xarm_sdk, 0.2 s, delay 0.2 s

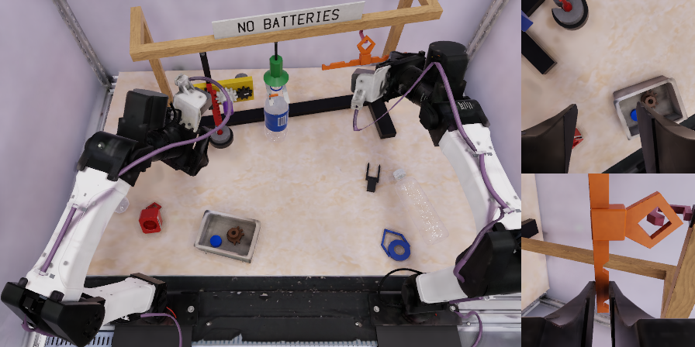R 464 -243 351, 85 40 -34, 35 5 94, 12. L 276 186 279, 58 -39 -71, -56 -83 0, 55. Camera -157 16 960, 49 4 -87, 1 -100 -4
right.set_servo_cartesian([463.5, -242.7, 350.5, 110.0, -5.3, 113.1])
right.set_gripper_position(114)
left.set_servo_cartesian([275.7, 185.8, 278.8, -179.8, -44.6, -34.2])
left.set_gripper_position(534)

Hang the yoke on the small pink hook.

right.set_servo_cartesian([470.5, -241.2, 350.7, 109.7, -5.1, 113.2])
right.set_gripper_position(0)
left.set_servo_cartesian([275.9, 185.7, 278.5, -179.8, -44.6, -34.2])
left.set_gripper_position(530)
